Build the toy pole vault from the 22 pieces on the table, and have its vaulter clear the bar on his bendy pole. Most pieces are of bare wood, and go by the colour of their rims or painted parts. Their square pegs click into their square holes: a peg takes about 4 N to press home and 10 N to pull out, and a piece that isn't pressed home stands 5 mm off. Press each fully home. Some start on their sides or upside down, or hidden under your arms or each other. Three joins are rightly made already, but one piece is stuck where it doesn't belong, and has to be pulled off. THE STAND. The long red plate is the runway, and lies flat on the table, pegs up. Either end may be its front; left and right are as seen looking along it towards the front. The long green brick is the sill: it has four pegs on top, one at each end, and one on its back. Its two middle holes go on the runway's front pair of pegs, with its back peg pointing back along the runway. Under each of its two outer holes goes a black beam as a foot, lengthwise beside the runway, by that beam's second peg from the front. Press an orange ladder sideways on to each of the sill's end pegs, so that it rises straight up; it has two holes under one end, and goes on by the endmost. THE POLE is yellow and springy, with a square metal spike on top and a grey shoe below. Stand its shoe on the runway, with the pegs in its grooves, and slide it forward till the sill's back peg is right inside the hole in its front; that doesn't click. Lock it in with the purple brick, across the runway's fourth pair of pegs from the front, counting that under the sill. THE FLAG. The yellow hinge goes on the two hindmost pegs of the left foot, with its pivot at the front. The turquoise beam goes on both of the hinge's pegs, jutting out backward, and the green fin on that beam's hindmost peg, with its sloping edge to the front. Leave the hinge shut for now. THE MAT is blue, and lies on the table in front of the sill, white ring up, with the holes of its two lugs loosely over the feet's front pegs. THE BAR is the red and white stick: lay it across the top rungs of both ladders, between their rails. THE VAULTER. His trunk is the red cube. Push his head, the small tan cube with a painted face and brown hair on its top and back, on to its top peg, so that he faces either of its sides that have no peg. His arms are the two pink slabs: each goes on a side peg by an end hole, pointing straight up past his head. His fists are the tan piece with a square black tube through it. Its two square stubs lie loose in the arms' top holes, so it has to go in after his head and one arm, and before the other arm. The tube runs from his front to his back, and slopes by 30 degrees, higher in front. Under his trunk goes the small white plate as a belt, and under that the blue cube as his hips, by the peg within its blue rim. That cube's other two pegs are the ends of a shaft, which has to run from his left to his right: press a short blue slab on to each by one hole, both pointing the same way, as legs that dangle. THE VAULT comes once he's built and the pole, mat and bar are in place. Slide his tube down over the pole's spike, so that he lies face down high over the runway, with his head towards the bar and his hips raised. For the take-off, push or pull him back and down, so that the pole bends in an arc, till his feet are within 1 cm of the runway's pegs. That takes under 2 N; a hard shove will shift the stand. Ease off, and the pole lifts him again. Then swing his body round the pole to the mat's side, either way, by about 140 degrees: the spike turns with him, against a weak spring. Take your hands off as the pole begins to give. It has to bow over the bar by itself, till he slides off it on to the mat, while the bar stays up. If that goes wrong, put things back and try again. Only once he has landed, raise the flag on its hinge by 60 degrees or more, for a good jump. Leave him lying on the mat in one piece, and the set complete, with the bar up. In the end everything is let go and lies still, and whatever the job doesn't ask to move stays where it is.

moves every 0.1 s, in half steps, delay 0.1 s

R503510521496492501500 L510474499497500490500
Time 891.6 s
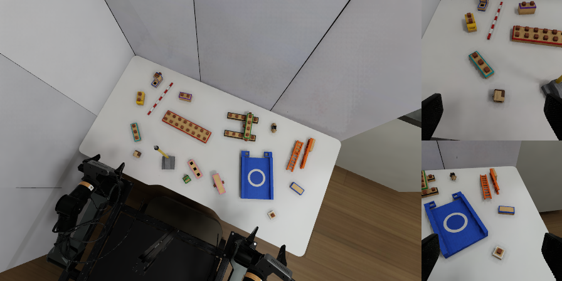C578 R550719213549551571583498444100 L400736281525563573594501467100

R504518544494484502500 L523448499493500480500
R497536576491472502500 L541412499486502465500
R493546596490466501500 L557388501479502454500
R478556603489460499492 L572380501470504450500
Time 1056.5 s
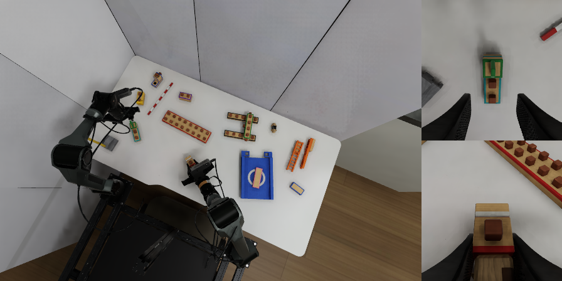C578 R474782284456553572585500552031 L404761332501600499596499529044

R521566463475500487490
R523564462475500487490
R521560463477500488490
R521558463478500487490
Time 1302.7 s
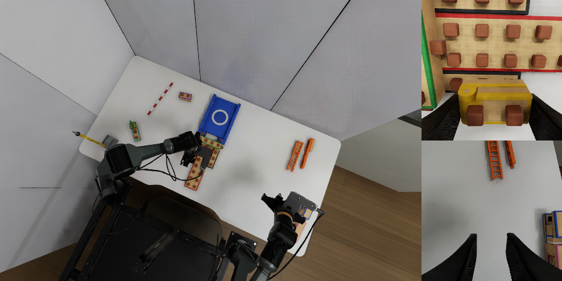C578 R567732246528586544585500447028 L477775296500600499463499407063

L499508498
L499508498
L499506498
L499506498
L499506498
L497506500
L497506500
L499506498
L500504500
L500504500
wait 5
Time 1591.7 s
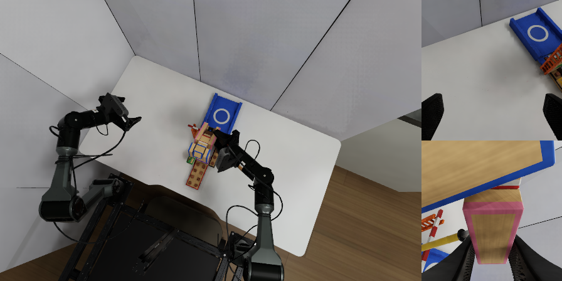C578 R503704300435528571519416551031 L423716328554571546565500424098

R489466515508504503490
R492468515507504505490
R495468515507504505490
R498468513507504505490
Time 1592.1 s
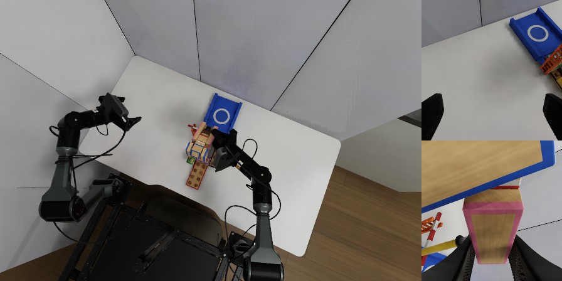C578 R501704300435528571519416551031 L423716328554571546565500424098

R499468511507504505490
R501468510507504505490
R501470510507504505490
R502470509507504505490
R501470507505504503490
R501470507507504505490
R501468507507504505490
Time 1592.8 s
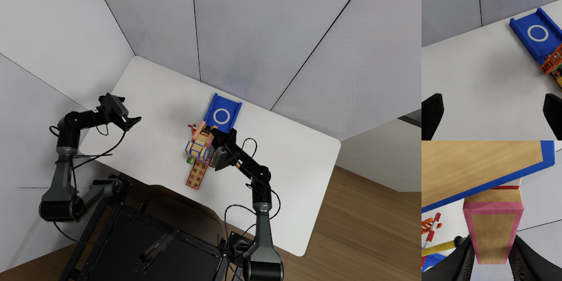C578 R501704301435528571519416551031 L423716328554571546565500424098

R501470507507504505490
R501470507507504505490
R501470507507504505490
R501470507507504505490
R501470507507504505490
R501472507505502503490
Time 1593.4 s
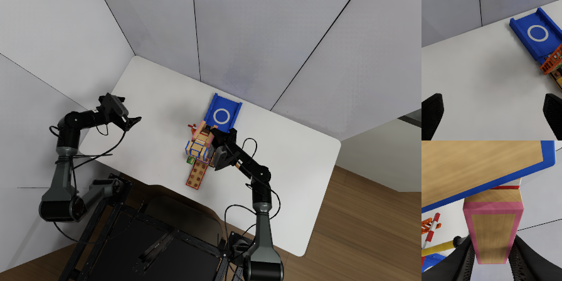C578 R501703301436528571520416550031 L423716328554571546565500424098

R501478504
R498486501
R499494498
R499496498
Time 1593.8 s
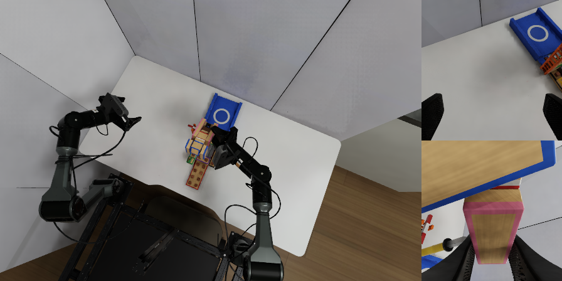C578 R501700302436525572521415549031 L423716328554571546565500424098

R499496498
R499496498
R500496500
R500496500
R499496498
R499496498
R500496500
R500496497
R499496496
R500496494
R500496494
R500496494
R500496494
R500496494
R500498494
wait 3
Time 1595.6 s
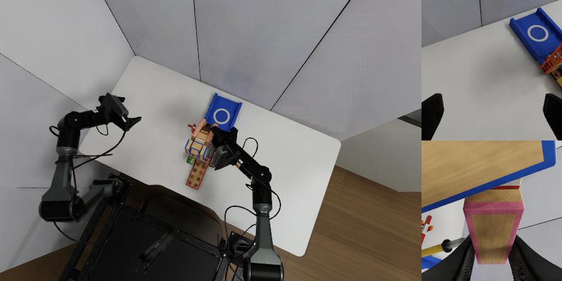C578 R501700302436525572521415548031 L423716328554571546565500424098

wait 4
R500508500
R500516500
R501522502
R501522502
R500522503
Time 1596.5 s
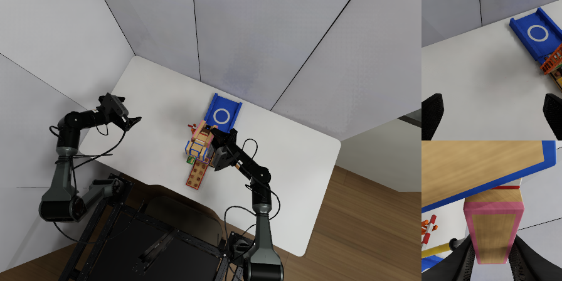C578 R501702301436526572521415549031 L423716328554571546565500424098

R501522504
R502520506
R501522507
R501524507
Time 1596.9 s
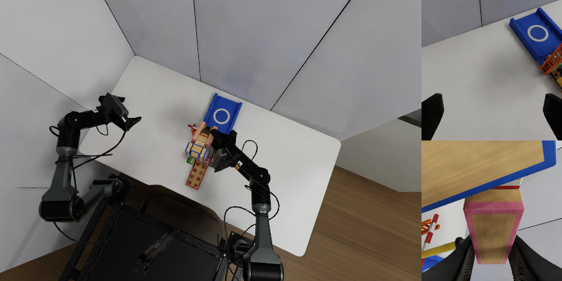C578 R500704300436525572521415548031 L423716328554571546565500424098

R501526507
R501522507
R501518507
R501514507
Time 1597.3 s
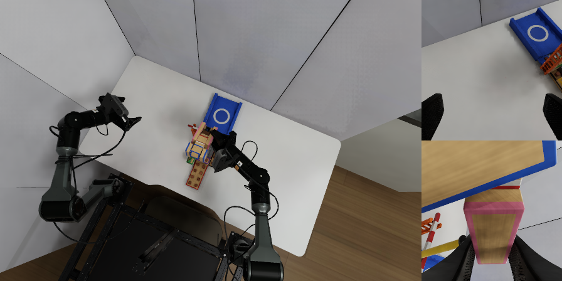C578 R500706300436525573521415548031 L423716328554571546565500424098

R501512507
R502512506
R500512506
R501512507
R501512504
R501512504
R501512507
R501512507
R501512507
R501512507
R502510506
R501510504
R500512506
R501510507
R502510506
R500510506
R500510506
R501510504
R502510506
R500510506
R500510506
R501510504
R501516507
R501520507
R502524509
R502528509
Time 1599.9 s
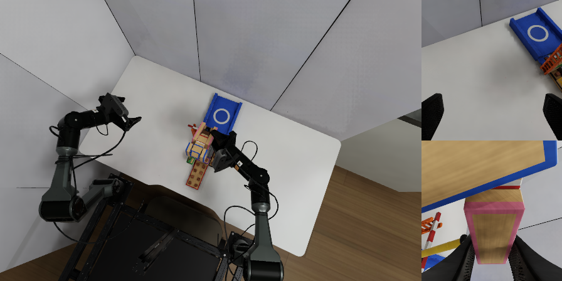C578 R501707301436525573521415548031 L423716328554571546565500424098

R502528509
R501528507
R501526507
R501526504
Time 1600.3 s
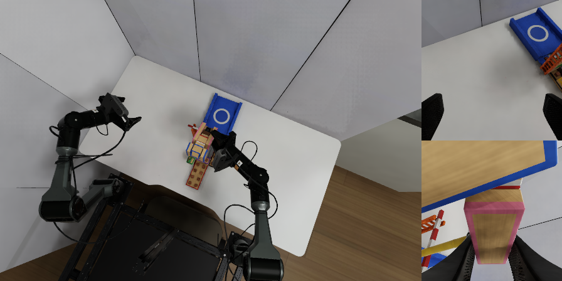C578 R501710301436525573521415548031 L423716328554571546565500424098

R501526504
R501526504
R500520506
R498514504
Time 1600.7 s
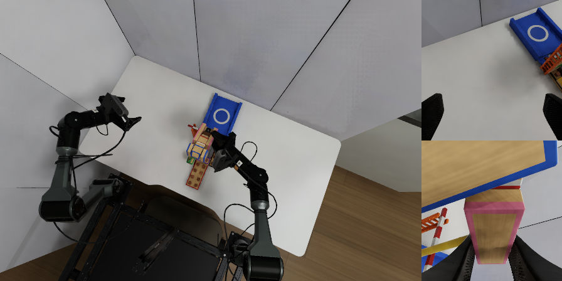C578 R501712301436525573521415548031 L423716328554571546565500424098

R500512503
R500510503
R500510503
R500510503
R498510504
R498510504
R500510503
R500510503
R500510503
R498510504
R498510504
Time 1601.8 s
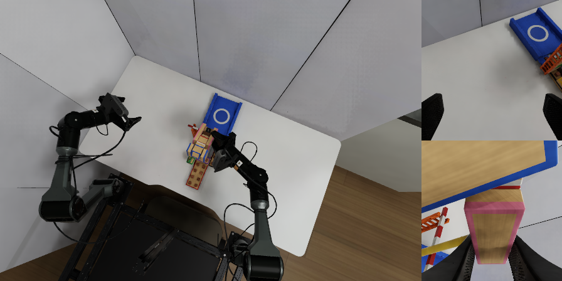C578 R501713301437525573521415548031 L423716328554571546565500424098

R498508501
R498508501
R498508501
R498508501
R498508501
R498508501
R497506500
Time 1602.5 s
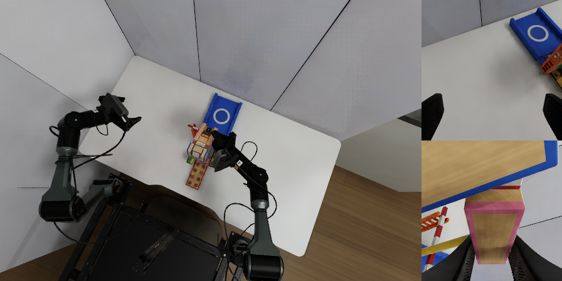C578 R501713302437525573522415548031 L423716328554571546565500424098

R497506500
R498506501
R498506501
R498506501
R498506501
R498506501499500498536
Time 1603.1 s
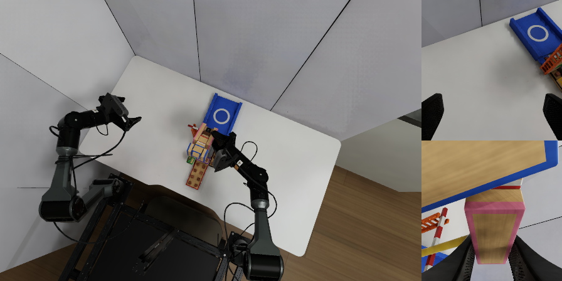C578 R501713302436524573522415548031 L423716328554571546565500424098

R498506501499500498536
R500506500499500498528
R500502500502500499508
hold
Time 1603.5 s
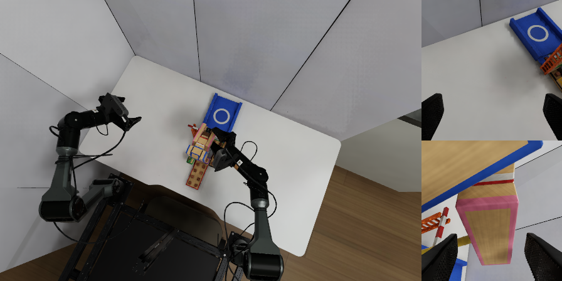C578 R501714302436525573522415548065 L423716328554571546565500424098

hold
hold
hold
hold
